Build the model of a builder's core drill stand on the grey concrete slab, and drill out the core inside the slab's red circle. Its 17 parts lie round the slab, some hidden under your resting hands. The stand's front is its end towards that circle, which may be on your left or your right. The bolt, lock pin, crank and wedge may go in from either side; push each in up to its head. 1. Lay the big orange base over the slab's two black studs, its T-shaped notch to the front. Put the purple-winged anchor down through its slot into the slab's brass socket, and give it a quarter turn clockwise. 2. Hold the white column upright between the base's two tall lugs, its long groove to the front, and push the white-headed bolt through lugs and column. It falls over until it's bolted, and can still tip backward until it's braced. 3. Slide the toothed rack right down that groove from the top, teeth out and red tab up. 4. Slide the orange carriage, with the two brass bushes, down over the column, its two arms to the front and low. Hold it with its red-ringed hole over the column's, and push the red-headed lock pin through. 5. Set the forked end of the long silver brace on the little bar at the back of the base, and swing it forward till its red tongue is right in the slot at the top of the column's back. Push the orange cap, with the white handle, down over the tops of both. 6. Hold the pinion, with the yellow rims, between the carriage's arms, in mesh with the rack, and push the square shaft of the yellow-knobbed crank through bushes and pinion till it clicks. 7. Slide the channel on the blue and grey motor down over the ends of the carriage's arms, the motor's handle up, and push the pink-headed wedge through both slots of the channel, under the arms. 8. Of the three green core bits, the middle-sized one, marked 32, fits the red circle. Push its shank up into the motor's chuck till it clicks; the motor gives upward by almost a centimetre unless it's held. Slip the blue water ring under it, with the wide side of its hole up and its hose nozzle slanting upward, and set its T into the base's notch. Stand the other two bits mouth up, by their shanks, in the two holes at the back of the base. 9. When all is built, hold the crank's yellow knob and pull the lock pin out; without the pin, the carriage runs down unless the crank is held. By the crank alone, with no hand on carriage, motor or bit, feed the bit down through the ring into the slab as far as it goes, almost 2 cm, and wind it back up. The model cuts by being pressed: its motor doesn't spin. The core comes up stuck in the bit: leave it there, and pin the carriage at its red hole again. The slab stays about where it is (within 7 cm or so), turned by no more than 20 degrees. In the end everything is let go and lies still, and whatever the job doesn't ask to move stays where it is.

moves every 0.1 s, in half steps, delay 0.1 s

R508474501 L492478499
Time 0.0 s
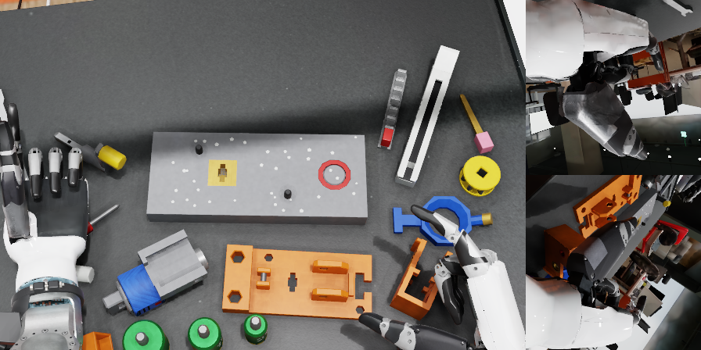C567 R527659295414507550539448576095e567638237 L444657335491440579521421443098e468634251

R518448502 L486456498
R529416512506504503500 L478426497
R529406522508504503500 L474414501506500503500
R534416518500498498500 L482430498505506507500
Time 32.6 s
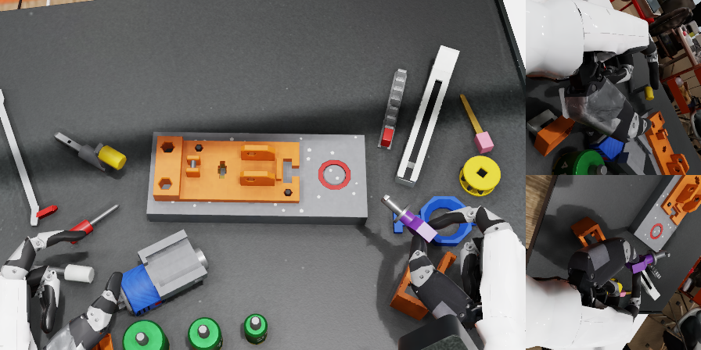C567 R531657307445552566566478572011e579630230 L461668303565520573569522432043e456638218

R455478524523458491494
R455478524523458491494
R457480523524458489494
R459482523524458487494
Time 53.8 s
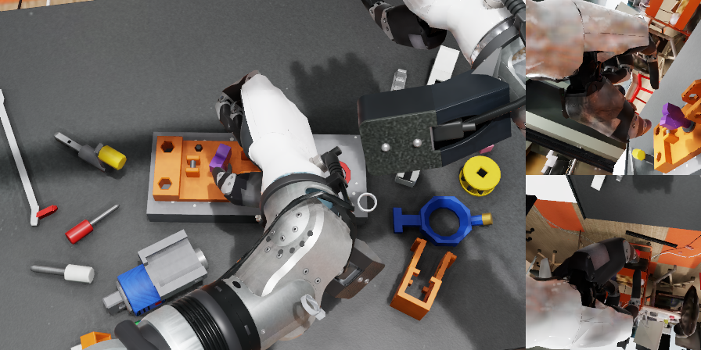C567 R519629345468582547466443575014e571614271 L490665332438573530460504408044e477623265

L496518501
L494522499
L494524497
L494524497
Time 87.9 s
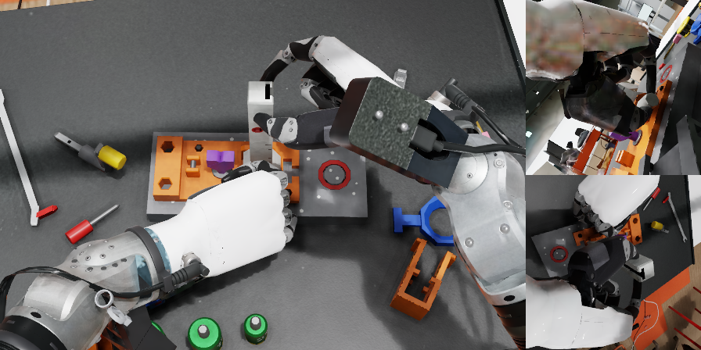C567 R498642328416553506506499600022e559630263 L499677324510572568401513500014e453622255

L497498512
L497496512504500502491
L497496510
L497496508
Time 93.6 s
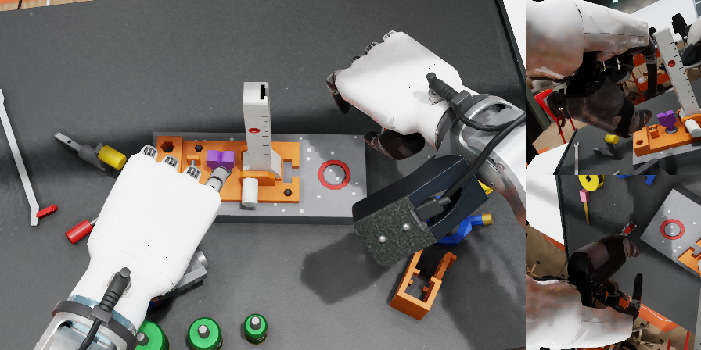C567 R524666331494597523436479574030e569618269 L484657313513586549461550423024e441623234

R530538514521484462500 L482466516479472473500
R530538516521484462500 L482466516479472471500
R528538516521484462500 L482466518479472471500
R532538518521486462500 L482466518479472471500
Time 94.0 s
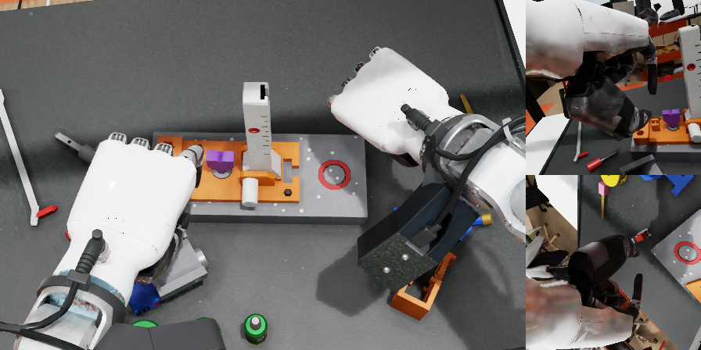C567 R529674332512593534423487563030e568618270 L482654314521590538482542411024e442624236

R532542520520488466500 L482466518481472471500
R533544524518490470500 L480468518482472469500
R528528520512496481500 L480468518482472469500
R525512513505500491500 L477468519482472469500
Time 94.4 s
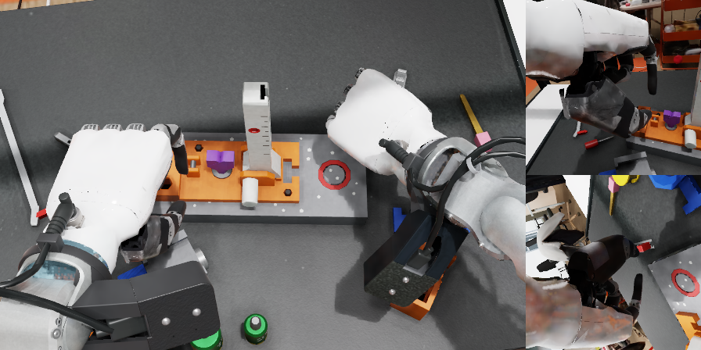C567 R532682335524586544416495554030e565619270 L480651315533590528502530404024e444624239

R519498510 L477470521482472467500
R515498508 L477470521482472465500
R513498508 L477470521484474466500
R513498508 L475470519484474464500
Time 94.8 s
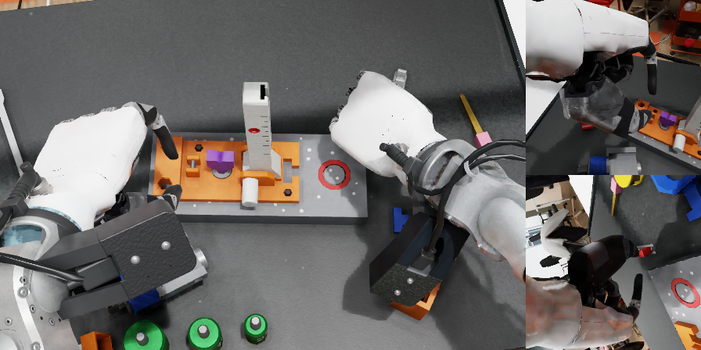C567 R534682335525586545416496554030e564620271 L479649317547586522520514403024e446625243

R509496507 L477470519487476462500
R505496505 L477468519487476462500
R504496502 L477466519489478460500
R502496502 L477466519489480460500
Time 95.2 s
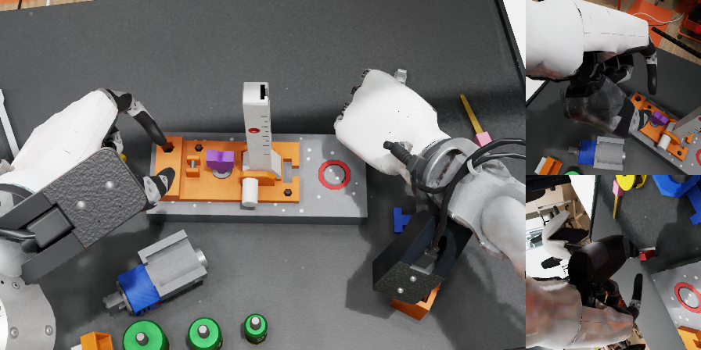C567 R535682336525586545416496555030e564619271 L478646319563575520533498406024e447625245

L479466520491482459500
L482466518493482457500
L482466516495484457500
L480464516496486455500
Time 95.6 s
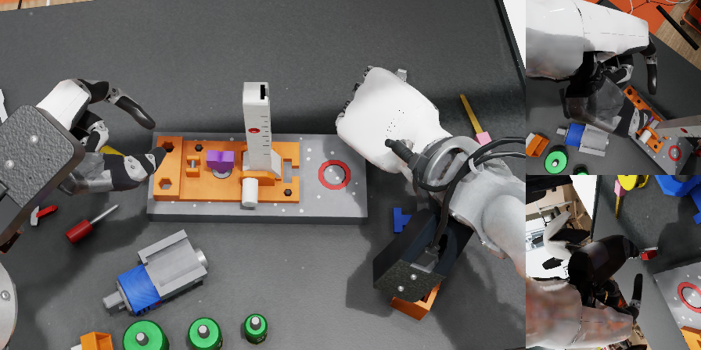C567 R535682336525585545417496555030e565619271 L477641321580556523539481410024e449626247

L480468514497490459500
L484468512499492464500
L487472510502496470500
L489472509503498474500
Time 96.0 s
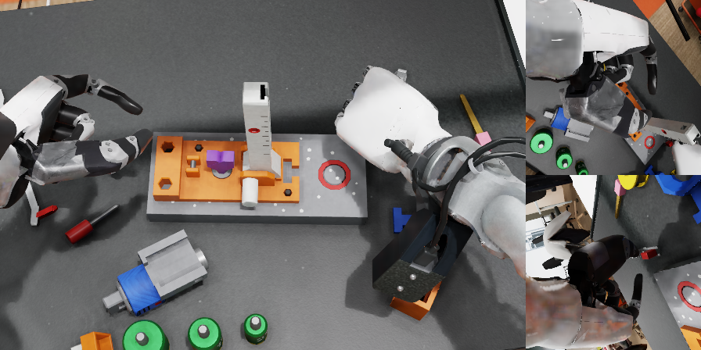C567 R535682336525585545417496555030e565619271 L476639322588540525538470413024e450627248

L489474507503500474500
L489474507503500476500
L491476505503502478500
L496482503504502486500
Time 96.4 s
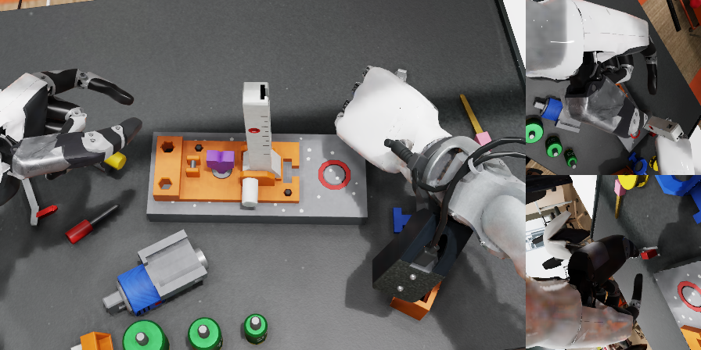C567 R535682336525585545417496555030e565619271 L474636323593527525534464413024e451627248

L498486504505500495500
L499490504
L500490502
L500490502
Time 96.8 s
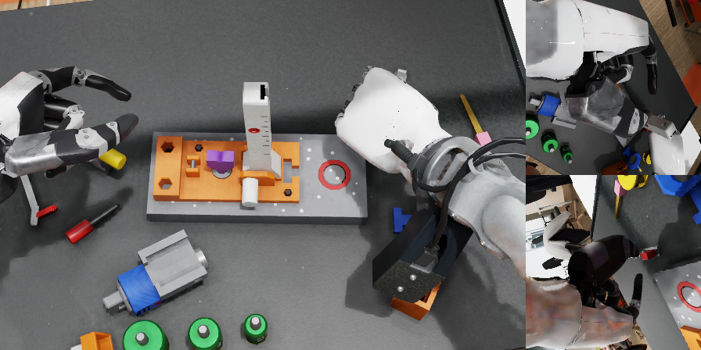C567 R535682336525586545417496555030e565619271 L475635323594523525532464413024e451626249

L500492502
L498494502
L498496502
hold
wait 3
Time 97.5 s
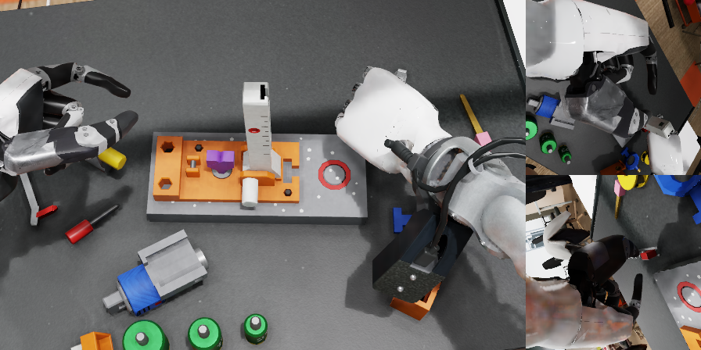C567 R535682336525586545417496555030e564620271 L474634323594524525533465412024e451626249

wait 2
R501508504
R503514506
R505520507502502500500
R505518507
R503518508
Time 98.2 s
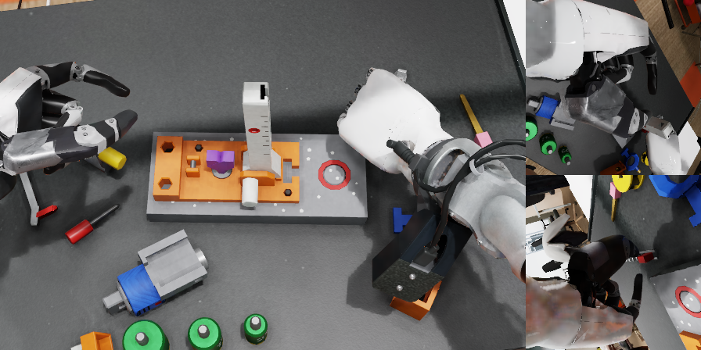C567 R535684337524586545418494556030e562620271 L474634323594524525533465412024e451626249

R507522507
R505520507
R503520506
R503520504
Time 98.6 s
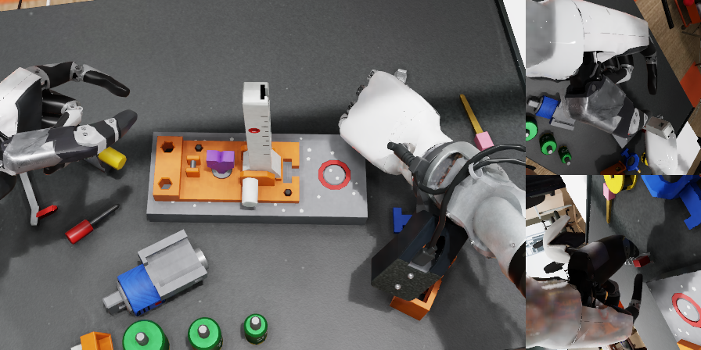C567 R536688338525586545418493557030e559621272 L474634323594524525533465412024e451626249

R503522504
R506514503
R504508501499496496500
R504504499499496496491
